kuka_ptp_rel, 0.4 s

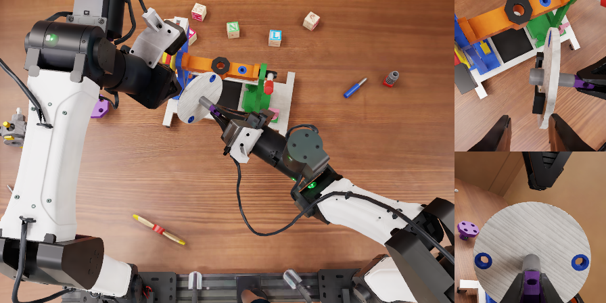R joints 37 90 32 58 -16 -35, 320 54 226, 59 81 0, 66 -49 57, 11. L joints -8 97 107 -81 24 24, 345 137 284, 24 -45 -86, -62 -75 22, 29. Camera 37 35 886, 30 0 -95, -1 -100 -1

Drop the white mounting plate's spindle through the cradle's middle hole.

R: PTP_REL {A1 -0.09, A2 0.05, A3 0.04, A4 0.04, A5 -0.17, A6 0.10}
R: GRIP(0.0)
L: PTP_REL {A1 0.12, A2 -0.09, A3 -0.29, A4 0.34, A5 0.18, A6 -0.07}
L: GRIP(30.1)
